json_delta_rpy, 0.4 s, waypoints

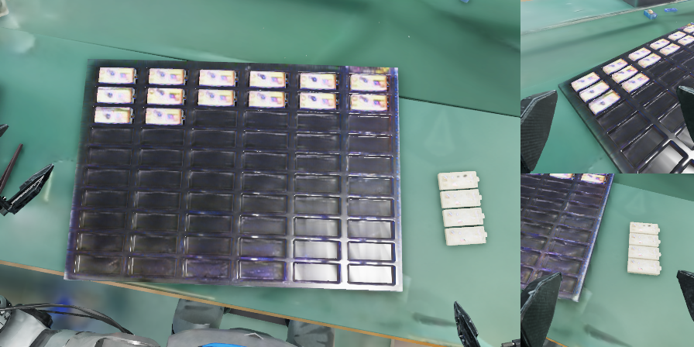R 162 -285 182, 75 30 -60, 36 -93 -1, 82. L 234 354 166, 85 -45 -27, -47 -88 1, 82. Camera 162 12 777, 17 3 -98, 20 -98 0

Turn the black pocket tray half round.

{"left": {"position": {"x": 26.9, "y": -37.2, "z": -15.2}, "rotation": {"roll": 2.9, "pitch": 3.1, "yaw": -10.3}, "grip": 0.73}}
